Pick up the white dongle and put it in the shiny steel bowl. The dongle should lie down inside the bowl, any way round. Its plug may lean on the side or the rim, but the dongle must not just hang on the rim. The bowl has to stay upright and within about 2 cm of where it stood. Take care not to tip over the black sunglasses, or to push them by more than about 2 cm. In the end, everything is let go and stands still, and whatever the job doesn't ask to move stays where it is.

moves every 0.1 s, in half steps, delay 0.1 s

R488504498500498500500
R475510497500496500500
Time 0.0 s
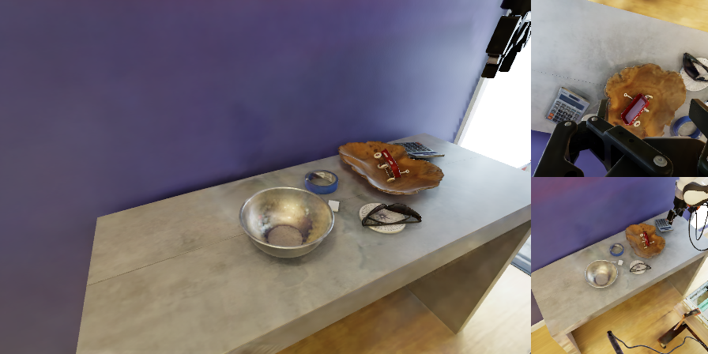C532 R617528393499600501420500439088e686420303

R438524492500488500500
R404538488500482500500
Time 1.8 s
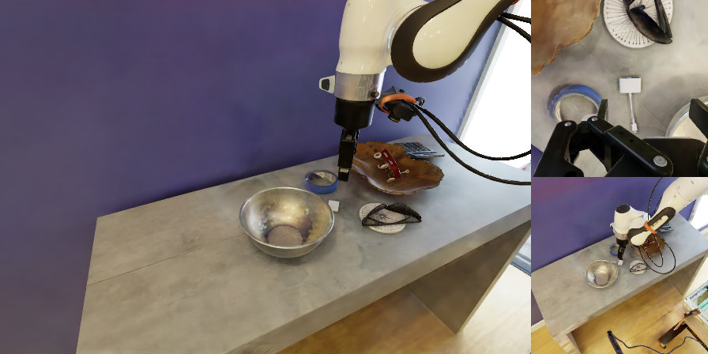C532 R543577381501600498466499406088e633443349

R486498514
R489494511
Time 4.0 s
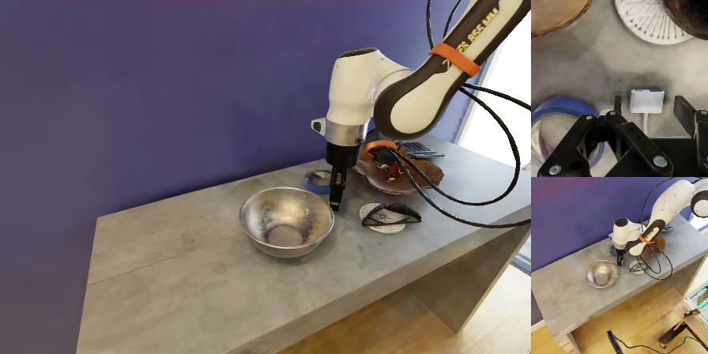C532 R542601385500600499470500405061e624457355

R498504500
R498498500502506500492
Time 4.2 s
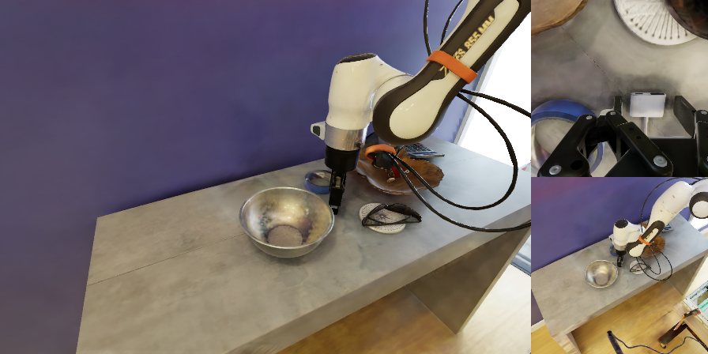C532 R542602385500600499470499405061e623458356

R498496500502506500492
R500498500500506500491
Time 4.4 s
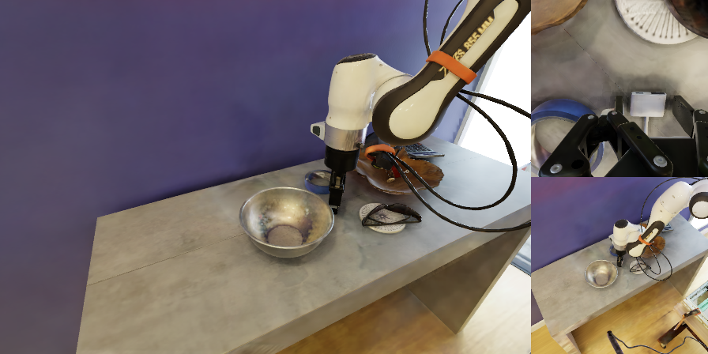C532 R541602385500600500470500404056e623459356

hold
R500498498500504500460
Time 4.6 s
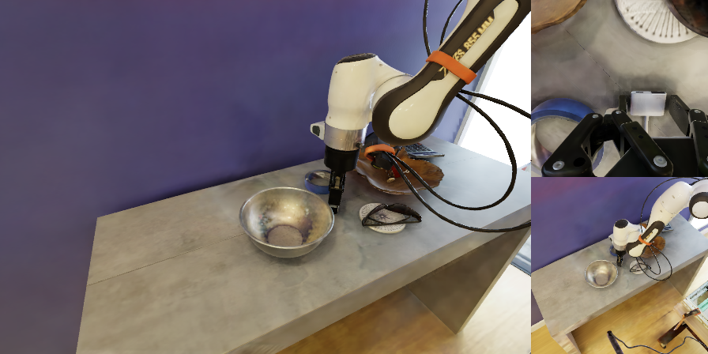C532 R541602385500600500470500405051e623459356

R500500498500504500460
R502500498500502500460
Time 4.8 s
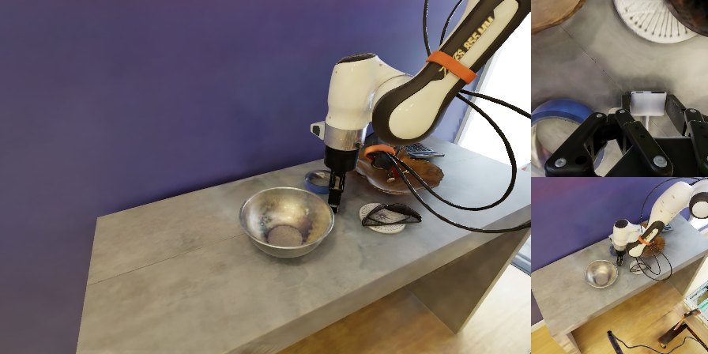C532 R541602385500600500469500405042e623459356

R502500498500502500463
R506488497500500500463
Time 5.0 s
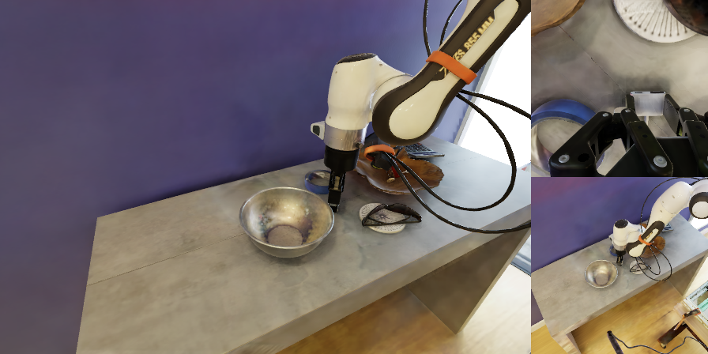C532 R541602385500600500468500405037e623459356

R510478497500500500463
R516448498
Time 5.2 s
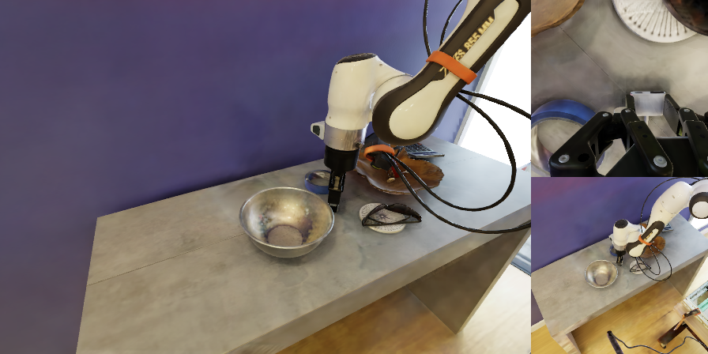C532 R541602385500600500468500405037e623458356

R524416497
R528378494
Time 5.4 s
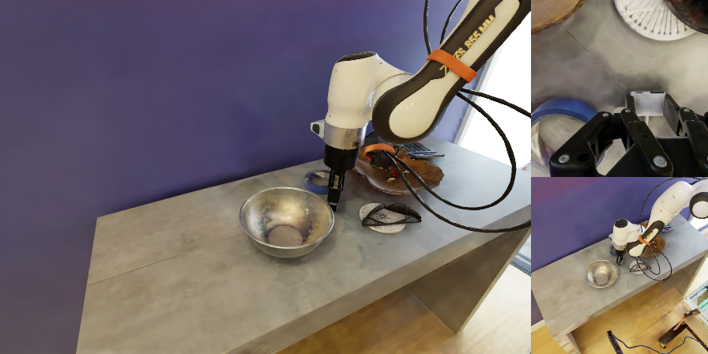C532 R541601386499600501468500405037e623457355

R535352489
R518348467
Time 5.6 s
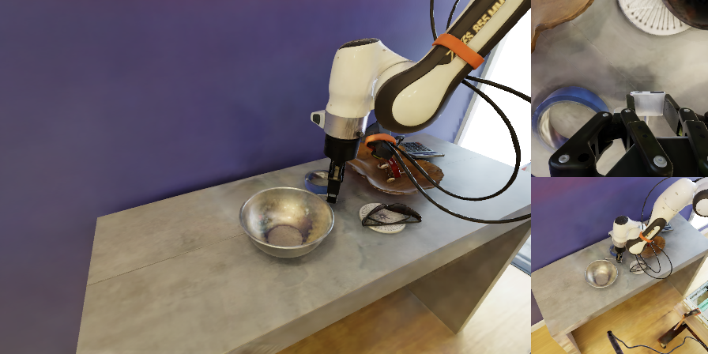C532 R540594387499600502468501405037e626453354

R499356446496500497490
R470398413494498497490
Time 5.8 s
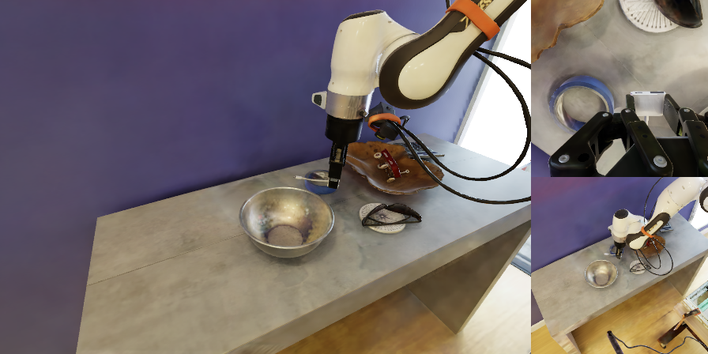C532 R539583386499600503468502405037e629448351

R448438392494500497490
R432478380493500495490
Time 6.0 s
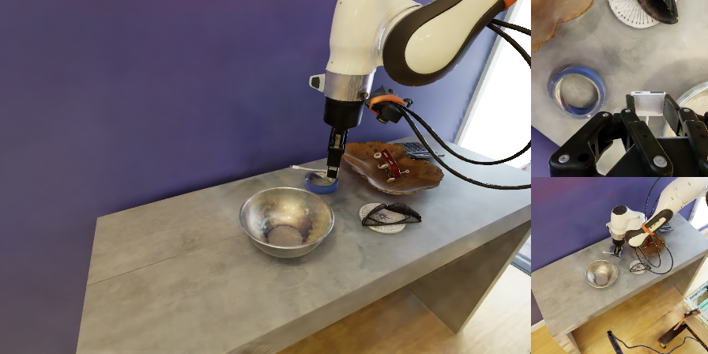C532 R536574381498600503468502405037e631444348

R421500377493500495490
R419514390494500497490
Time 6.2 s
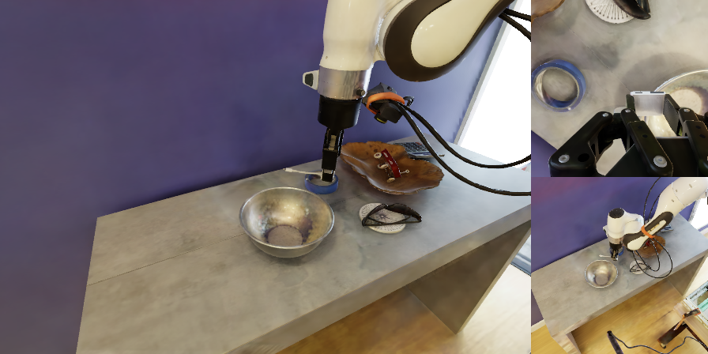C532 R531572372499600503469502405037e629444345

R421522403494502497490
R439522433494502497490
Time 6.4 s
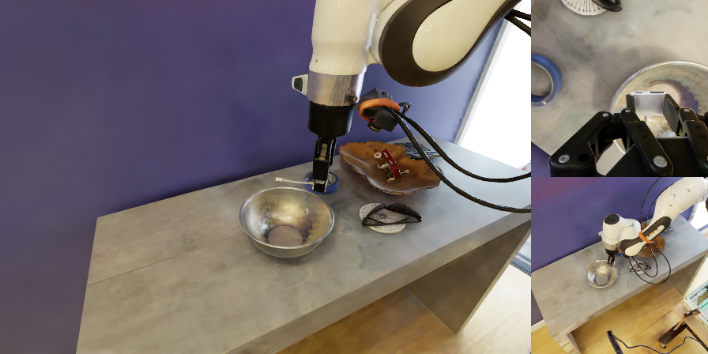C532 R525572363499600502469502405037e626446342

R456518455496502497490
R475512481
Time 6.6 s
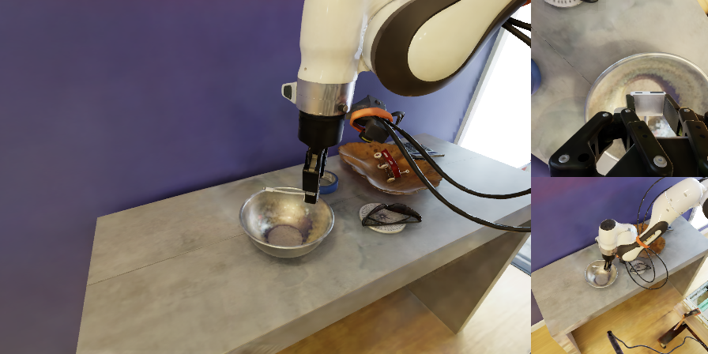C532 R520574357498600501469501405037e623448341

R489506493
hold
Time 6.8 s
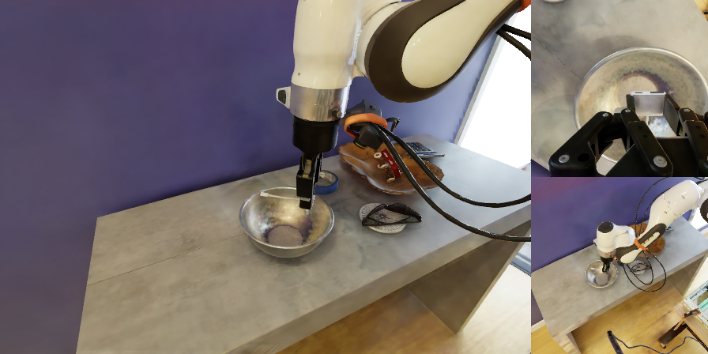C532 R518575355498600501468500405037e621450341

hold
hold
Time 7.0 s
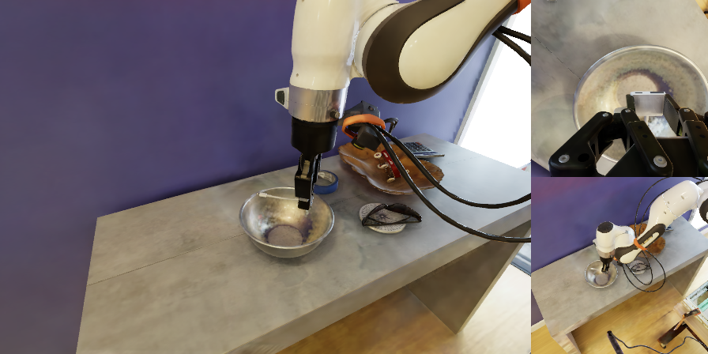C532 R518575356498600501468500405037e621450341

hold
hold
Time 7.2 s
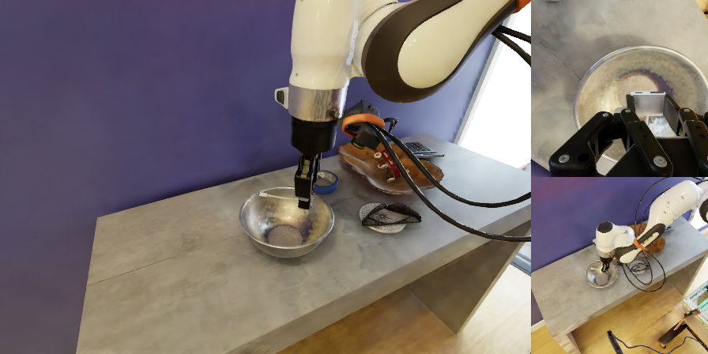C532 R518575356499600501468500405037e621450341

hold
hold
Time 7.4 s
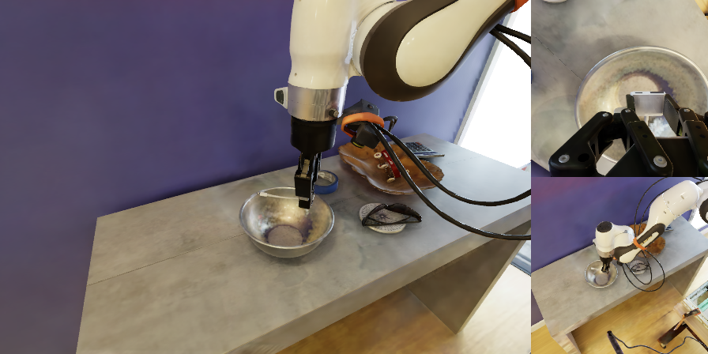C532 R518575356500600501468501405037e621450341

hold
R499500496
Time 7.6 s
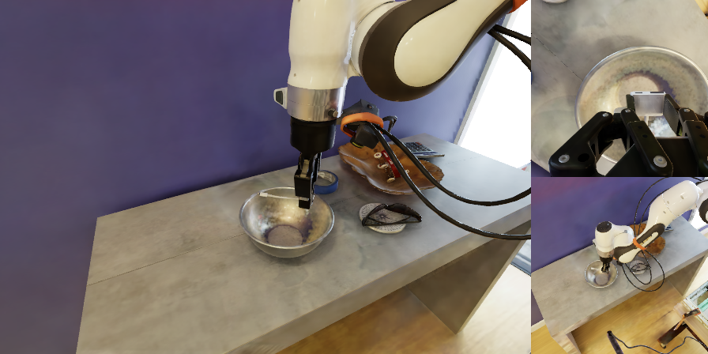C532 R518575356500600501468501405037e621451341

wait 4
R496510499
R490524499
R488554500
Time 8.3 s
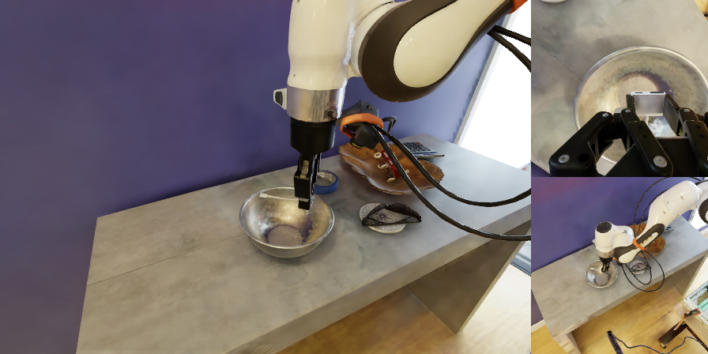C532 R518576356500600500468501405037e620451341

R486582500
R488596502
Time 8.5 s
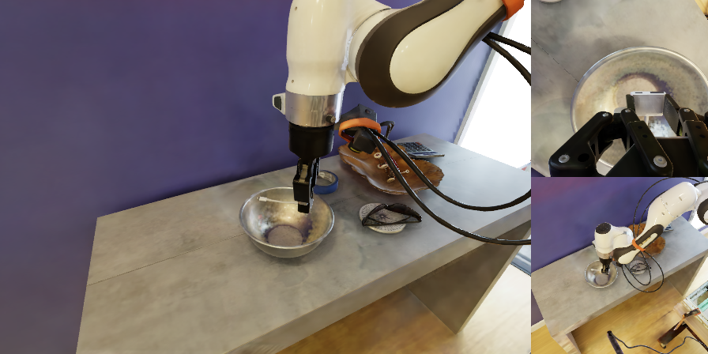C532 R518579355501600500468500405037e619453342

R489600506
R491586509
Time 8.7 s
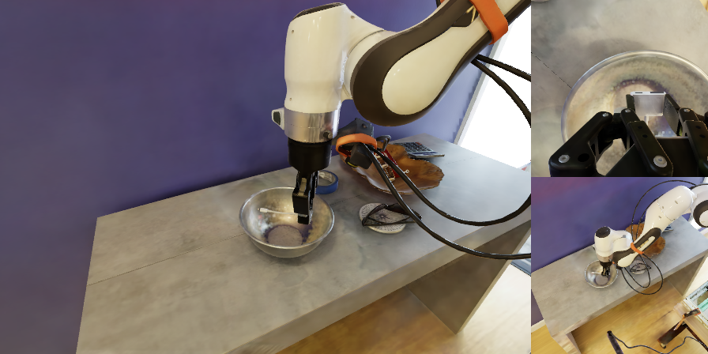C532 R518586354502600498468499405037e617457342

R491570511504498503490
R491546511506498503490
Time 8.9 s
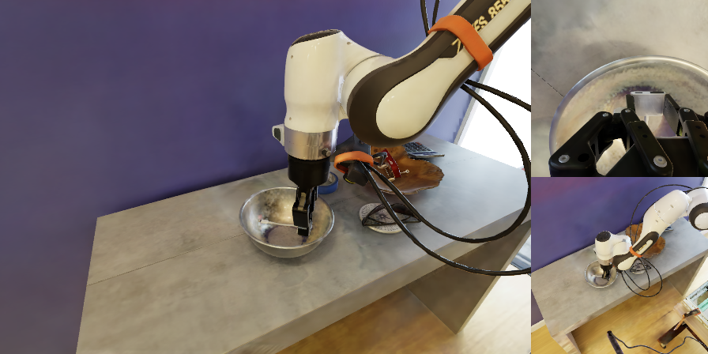C532 R518592354502600497467498406037e615460343

R490530513507498505490
R490516513507498505490
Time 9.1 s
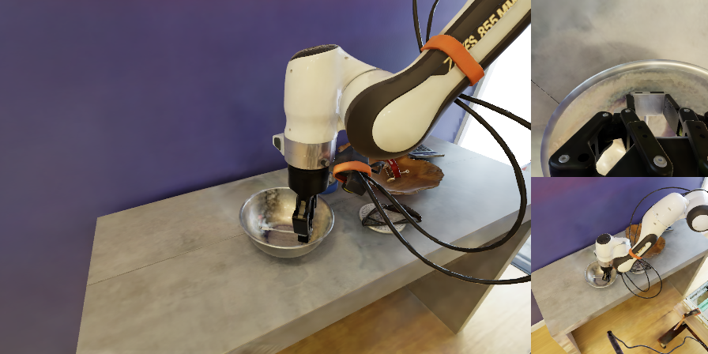C532 R518596354502600497467498406037e613463343

R492508513507498505490
R494504513506498503514
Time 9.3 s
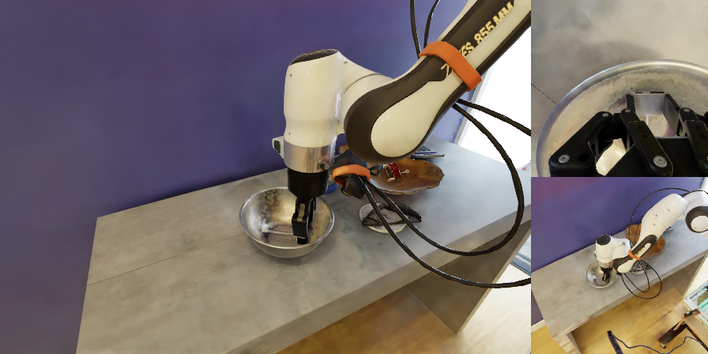C532 R518597354502600497467498406037e613463343

R494502513506498503512
R494502513506498503512
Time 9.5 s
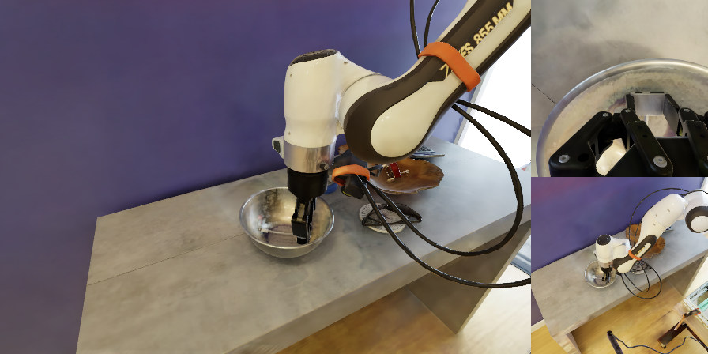C532 R518597354502600497467498406040e613464343

R496504513506498503507
R499496508506498503500
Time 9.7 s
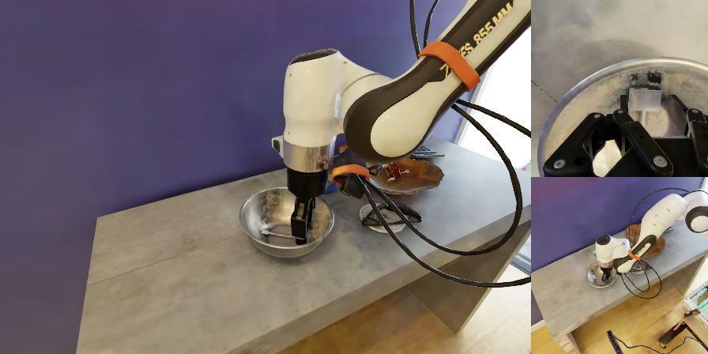C532 R518597354502600498468498405049e613464343

R503488504
R508462499
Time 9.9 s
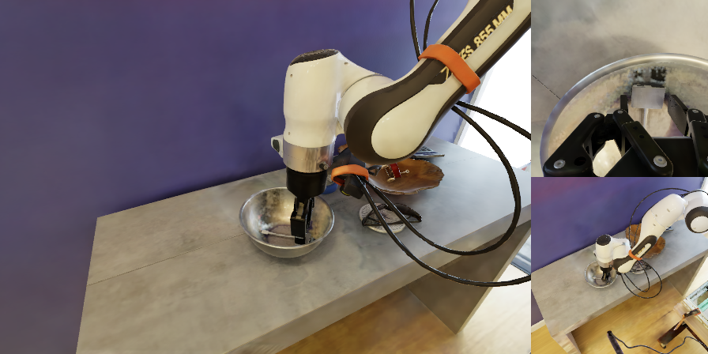C532 R517597355501600499469500405050e613464343

R512436498
R514400500
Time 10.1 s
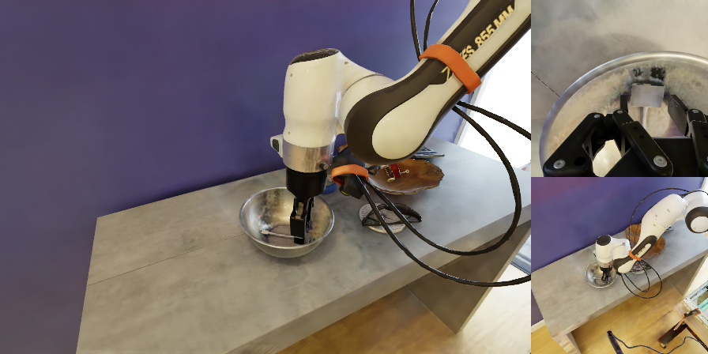C532 R516596355500600500469500405050e613463343

R520370497
R525366493499502496524
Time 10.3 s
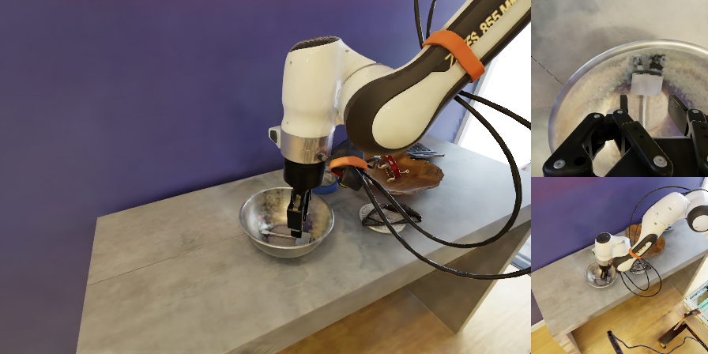C532 R515591356499600501469500405050e614461342

R529370488497502496524
R530402486496504497535
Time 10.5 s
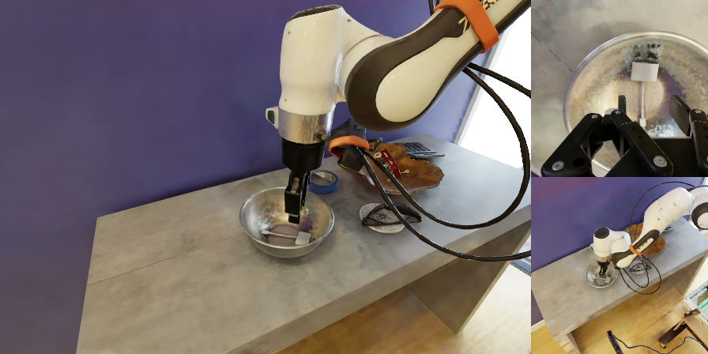C532 R514581357498600503469502405058e617456341

R531430488493502495525
R531462488491502495516
